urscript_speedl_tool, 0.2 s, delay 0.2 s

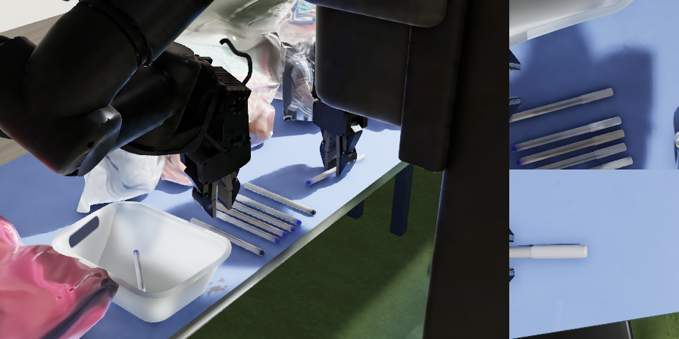R 144 708 1248, 0 100 -1, 65 -1 -76, 21. L -54 621 987, -1 97 24, 80 -14 59, 21. Camera 724, 0 50 87, 100 0 0

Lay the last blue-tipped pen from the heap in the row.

speedl(in_tool([0.000, 0.000, 0.000, 0.00, 0.00, 0.00]), a=5) # right
rq_move(255) # right
speedl(in_tool([-0.007, -0.110, 0.000, 0.21, -0.08, 0.47]), a=5) # left
rq_move(202) # left
